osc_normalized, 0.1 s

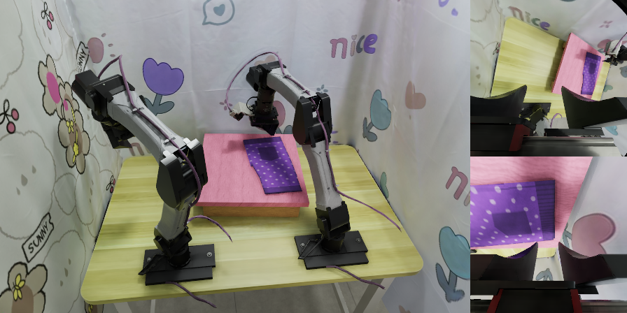R 420 -111 159, 10 5 -99, 99 2 10, 45. L 218 312 303, 68 -16 -72, 15 -93 35, 80. Camera -524 125 841, 76 -8 -65, -11 -99 0

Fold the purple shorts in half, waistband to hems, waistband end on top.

[-0.003, 0.004, 0.001, 0.009, 0.003, 0.002, -0.05, 0.000, 0.000, 0.000, 0.000, 0.000, 0.000, -0.85]
